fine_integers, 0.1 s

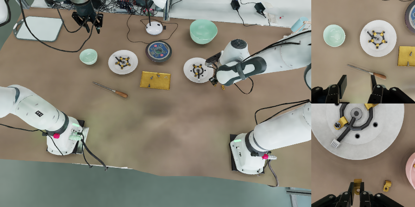R 367 -342 87, 2 -1 -100, 61 -79 2, 15. L 422 352 384, 0 0 -100, 2 -100 0, 46. Camera -230 -12 1044, 40 3 -92, 9 -100 1
36678,-34186,8692,29584,10087,234,1452,42233,35217,38424,-31385,-369,-48,4610

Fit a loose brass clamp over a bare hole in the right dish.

39691,-32741,10566,28345,13567,-38,35,42229,35207,38425,-31376,-370,-40,4542
